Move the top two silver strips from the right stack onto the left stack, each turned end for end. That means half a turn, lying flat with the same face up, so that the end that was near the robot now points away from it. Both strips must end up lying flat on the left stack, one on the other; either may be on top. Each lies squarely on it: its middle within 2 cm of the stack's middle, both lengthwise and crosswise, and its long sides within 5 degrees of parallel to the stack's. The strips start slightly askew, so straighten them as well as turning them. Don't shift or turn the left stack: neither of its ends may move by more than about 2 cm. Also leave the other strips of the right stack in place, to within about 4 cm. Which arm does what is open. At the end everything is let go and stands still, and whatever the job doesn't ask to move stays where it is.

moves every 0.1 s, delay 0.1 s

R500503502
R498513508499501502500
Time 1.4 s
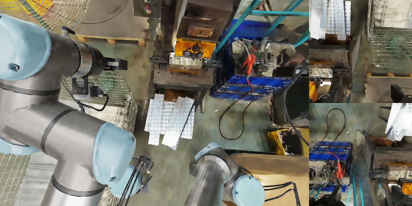C570 R604609311503587549400499508088 L461606322507586550401502510087

R495528517497501505500
R490548527494502508500
R481570537491503511500
R469591544489505513500
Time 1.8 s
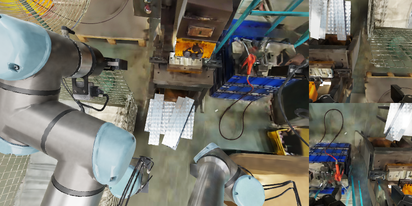C570 R603614315501588547401496509088 L461606322507586550401502510087

R453610546486506513500
R459591535488505510500
R445603531487506510500
R431614522485506509500
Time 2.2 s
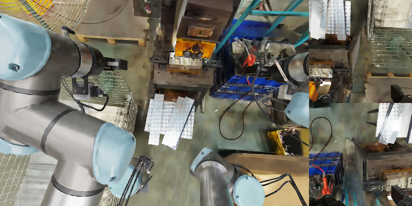C570 R594637325493592539402487514088 L461606322507586550401502510087

R442593515488505507500
R427607506486506506500
R416616493484506504500
R431594491487505503500
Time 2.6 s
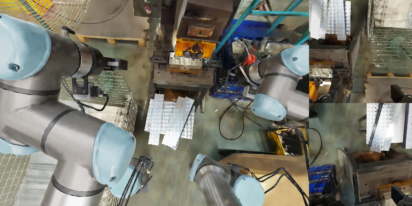C570 R580661330488595529404482521088 L461606322507586550401502510087

R421603477486506501500
R417607463485506500500
R434585466488505499500
R432588454488506498500
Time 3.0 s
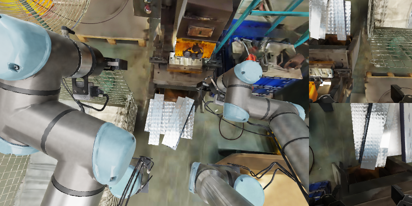C570 R561686326488598518405483527088 L461606322507586550401502510087

R435586444488506497500
R437584436489506496500
R444578433490505495500
R455565438492505495500
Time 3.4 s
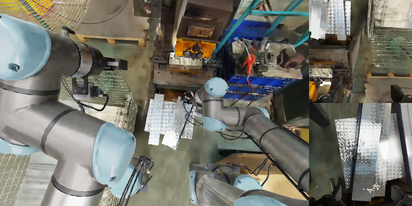C570 R545707315490599508406488533088 L461606322507586550401502510087

R468547451494503496500
R480530467496502497500
R489517480497501498500
R494509489
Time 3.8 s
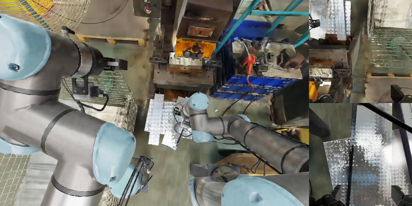C570 R536719302494600503407493537088 L461606322507586550401502510087

R497505494
R499503497
R500502498
R500501499
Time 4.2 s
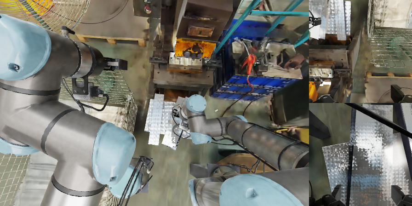C570 R535721300494600502407494537088 L461606322507586550401502510087

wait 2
R500506500500502500500
R500512501500503500500
R499516502500505500500
R499519502500505500500
R499519503500505500500
R499515502500504500500
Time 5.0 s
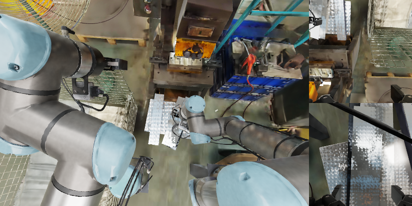C570 R535724301495600502409494540088 L461606322507586550401502510087

R500514501
R500513500
R500510500
R500509500
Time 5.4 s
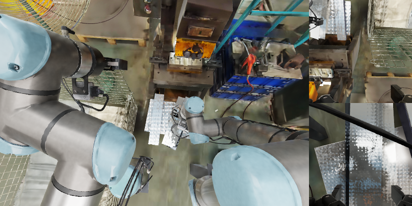C570 R534728301495600502410494542088 L461606322507586550401502510087

R500508500
R500506500500500500460
R500504500500500500460
R500502499500500500460
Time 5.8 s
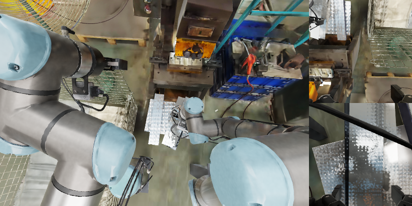C570 R534730301495600502410494543088 L461606322507586550401502510087

hold
R500501499500500500460
R500501499500500500475
R500501499500500500480
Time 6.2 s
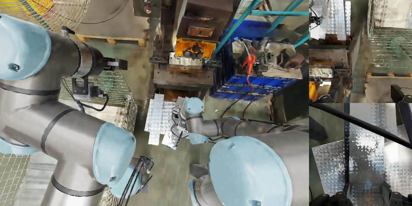C570 R534730301495600503410494543060 L461606322507586550401502510087

R500501499500500500480
R500501499500500500480
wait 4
R500495499
R500490499
R500485499498500498490
R500480500498500495490
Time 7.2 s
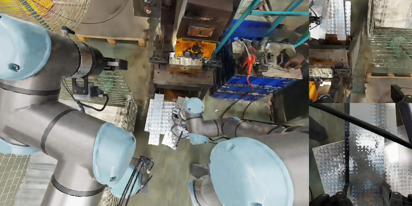C570 R534729301495600502410494543060 L461606322507586550401502510087

R500479501497500494490
R500484501498500495490
R500488501499500496490
R500493501
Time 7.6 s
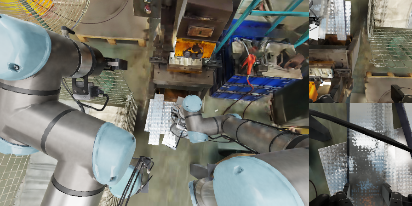C570 R534725301498600500410499543060 L461606322507586550401502510087

R500496501
R500498501
hold
hold
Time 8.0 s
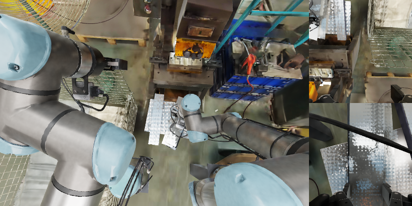C570 R535724301500600500410500543060 L461606322507586550401502510087

hold
R500499501500513500490
R500499501500526500490
R500500500500547500490
R500500500500564500490
R500500500500577501490
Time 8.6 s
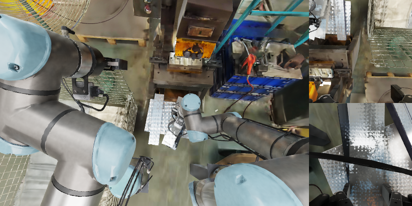C570 R535724301500600500416500554060 L461606322507586550401502510087

R500500500500584501490
R500500500500588501490
R500500500500590501490
R500501499500591500490
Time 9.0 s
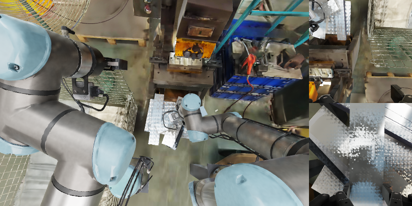C570 R534723301500600500473500596060 L461606322507586550401502510087

R500501499500593500490
R500501499500594500490
R501501499500596500490
R501501499500598500490
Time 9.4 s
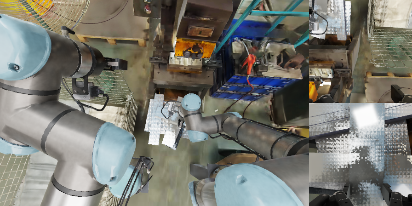C570 R534723301500600501542499591060 L461606322507586550401502510087

R501501498500599500490
R500501498500579500490
R500501498500559501490
R500501499500539501490
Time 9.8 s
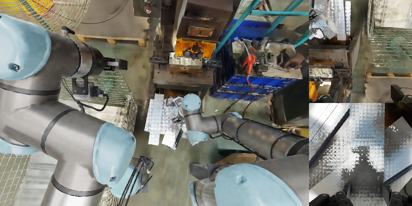C570 R534723301500600501590499543060 L461606322507586550401502510087

R500501499500522501490
R500500499500511500490
R497500500500506500490
R486501503500506501490
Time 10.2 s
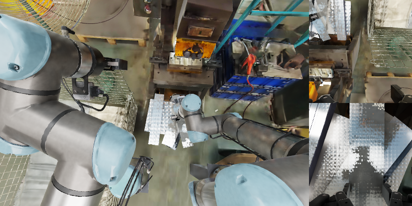C570 R534724301500600501598500519060 L461606322507586550401502510087

R471501508500508502490
R452503512500512503490
R435504513500516504490
R421505512500519504490
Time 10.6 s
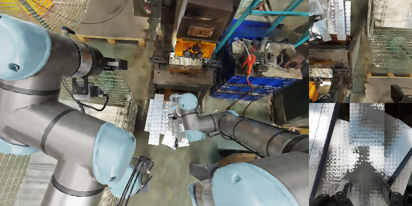C570 R529724303499600501599501513060 L461606322507586550401502510087

R414506508499520505490
R414507504499520505490
R421507500499517504490
R438506497499514503490
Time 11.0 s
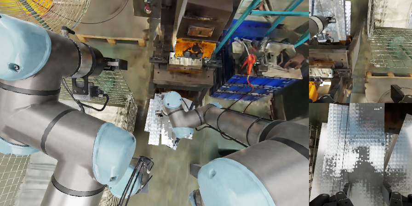C570 R509725306496600502600504497060 L461606322507586550401502510087

R458505497499509502490
R475504497499505502490
R487503498499503501490
R494502498
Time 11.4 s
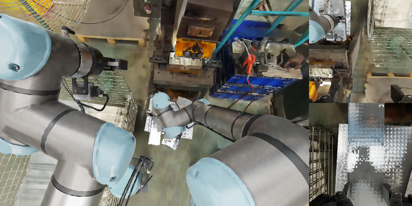C570 R498725306494600502599506488060 L461606322507586550401502510087

R497501499
hold
hold
hold
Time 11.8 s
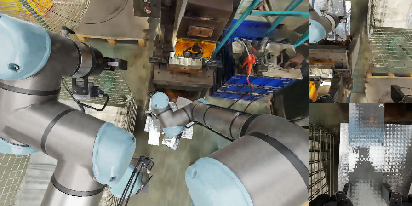C570 R496726305493600501599507487060 L461606322507586550401502510087

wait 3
R500503499
R500505500
R500506500
R500506500
R501506500
R501506500
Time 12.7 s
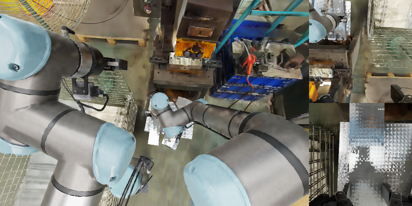C570 R496727305493600501599507487060 L461606322507586550401502510087

R501505500
R501504500500500500528
R501502500500500500528
R501501500500500500528
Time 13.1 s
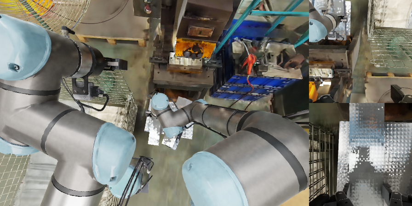C570 R496728305493600501599507487060 L461606322507586550401502510087

R501501499500500500528
R501500500500500500527
R501500500500500500510
hold
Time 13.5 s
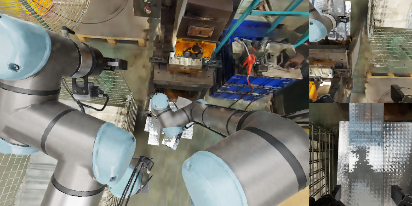C570 R496728305493600501599507487088 L461606322507586550401502510087

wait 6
R500494500
R500488500
R500488500
R500490500
R499493501
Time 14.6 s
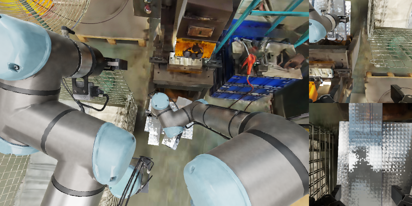C570 R497727305493600501599507487088 L461606322507586550401502510087

R499496501
R499498501
hold
hold
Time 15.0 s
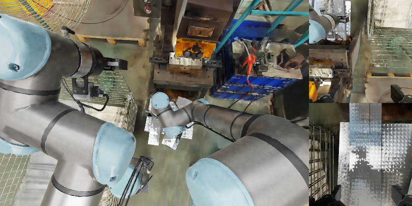C570 R497725305493600501599507487088 L461606322507586550401502510087

hold
R531495500500507497500
R587487493499521493500
R614485484498528490500
R601487483498525492500
R572492485498518494500
R541496489498510497500
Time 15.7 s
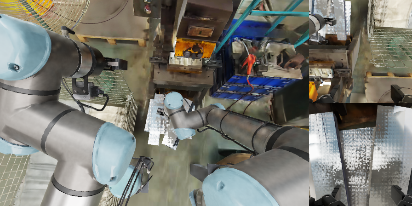C570 R518722303499600501595501469088 L461606322507586550401502510087

R521499493499505498500
R510500496
R505500498
R502500498
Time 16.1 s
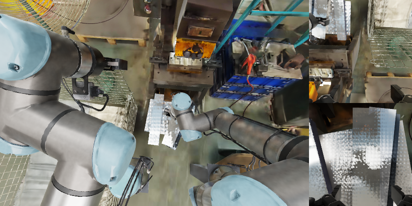C570 R525721301502600500593499464088 L461606322507586550401502510087

R501501499
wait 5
R501507500
R502512500
R502516501
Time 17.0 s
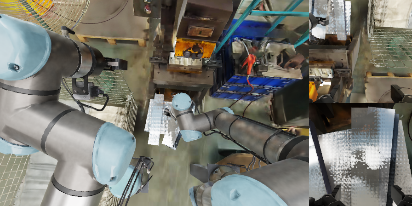C570 R525722301502600500593498463088 L461606322507586550401502510087

R502519502500499500500
R502519502
R502515502
R501514502
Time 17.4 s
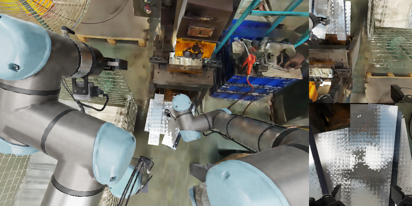C570 R526726302502600500593498464088 L461606322507586550401502510087

R501513501
R500510501
R500508501
R500507500
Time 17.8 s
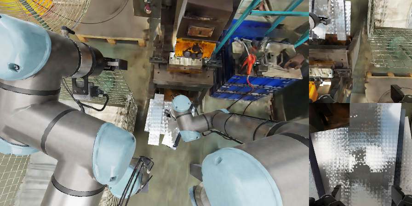C570 R526729302502600500593498464088 L461606322507586550401502510087

R500504500500499500460
R500503500500499500460
R500501500500499500460
hold
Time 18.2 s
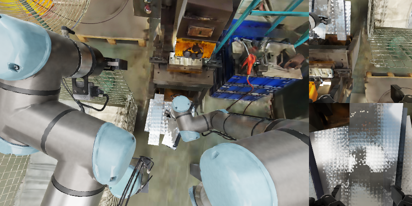C570 R526730302502600500593498464084 L461606322507586550401502510087

R500500500500500500460
R500500500500500500475
R500498499500500500480
R500498500500500500480
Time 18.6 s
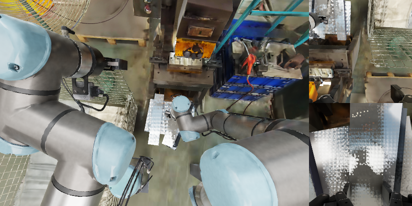C570 R526730302502600500593498464060 L461606322507586550401502510087

R500498500500500500480
R500498500
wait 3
R500494500
R500489500
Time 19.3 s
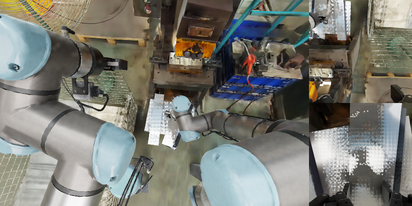C570 R526730302502600499593498464060 L461606322507586550401502510087

R500484500500500501490
R500480501
R499478501501500502490
R499483501
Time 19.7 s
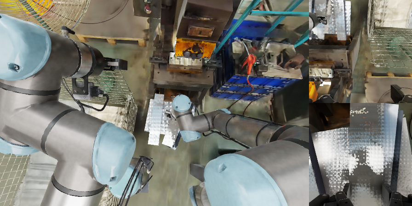C570 R526727301502600499593498464060 L461606322507586550401502510087

R499488501
R500493501
R500497500
hold
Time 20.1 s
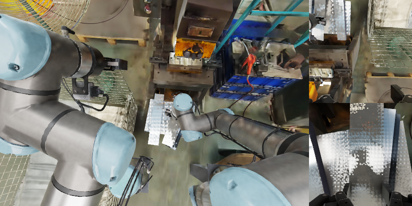C570 R526723302501600500593499464060 L461606322507586550401502510087

hold
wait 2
R500501500499486500490
R500501500500472500490
R500501500500449500490
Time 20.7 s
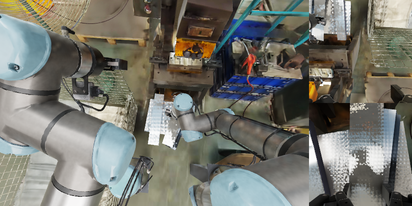C570 R526723302501600500594500467060 L461606322507586550401502510087

R500500500500431500490
R500500500500417500490
R500500500500409500490
R500500500500405500490
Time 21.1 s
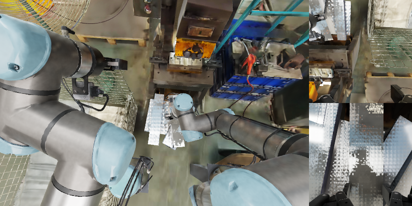C570 R526723302500600500600500508060 L461606322507586550401502510087

R500500500500401500490
R500500500500398500490
R500500500500394500490
R500500500500391500490
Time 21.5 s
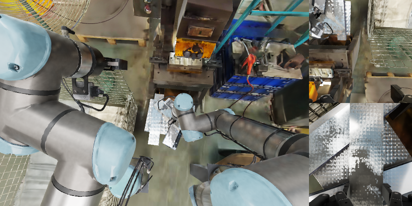C570 R526723302500600500565500576060 L461606322507586550401502510087

R500500500500387500490
R500500501500384500490
R500500501500381500490
R500500501500401500490
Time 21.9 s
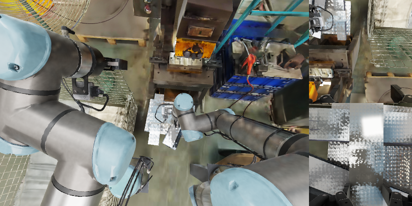C570 R526723301500600500500500600060 L461606322507586550401502510087

R499500501500421500490
R499500501500441500490
R499500501500461500490
R493501503500474500490
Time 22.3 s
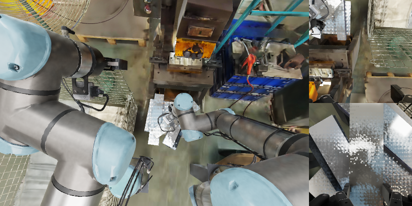C570 R526723302500600500445500583060 L461606322507586550401502510087

R478502507501474501490
R455503511501465502490
R433505512502454504490
R417507512503446505490
